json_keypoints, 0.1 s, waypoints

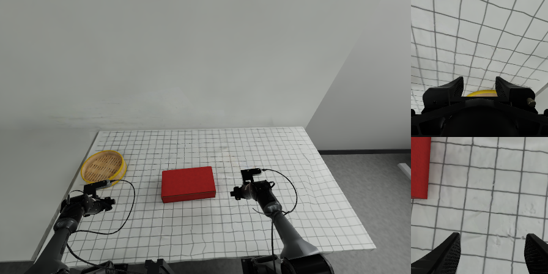R 281 -263 131, 40 5 -92, 12 -99 0, 55. L 244 365 111, 35 10 -93, -26 96 0, 54. Camera -94 -61 910, 68 -4 -73, -4 -100 2
{"right": {"points": [233.0, -268.7, 240.9, 276.3, -225.9, 131.0, 284.9, -300.3, 130.9]}, "left": {"points": [202.3, 352.8, 223.1, 234.2, 400.5, 111.4, 253.7, 328.8, 111.1]}}

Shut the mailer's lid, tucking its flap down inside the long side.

{"done": true}
